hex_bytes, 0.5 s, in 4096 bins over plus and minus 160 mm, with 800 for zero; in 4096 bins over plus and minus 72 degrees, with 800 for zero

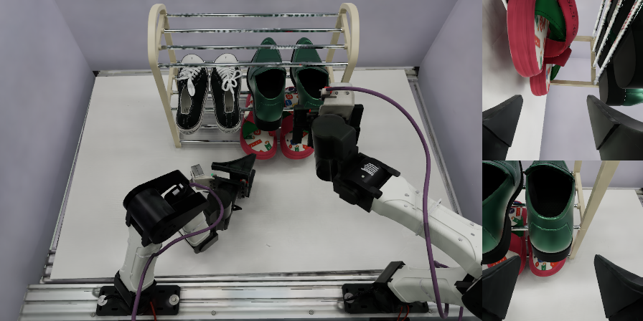R 180 660 493, 8 22 97, 99 -8 -6, 86. L 16 855 480, 26 8 96, 0 -100 8, 72. Camera 952, -1 87 50, 100 1 0

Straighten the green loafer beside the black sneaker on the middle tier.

8147EB7BA8168068050578008008008008008002BE
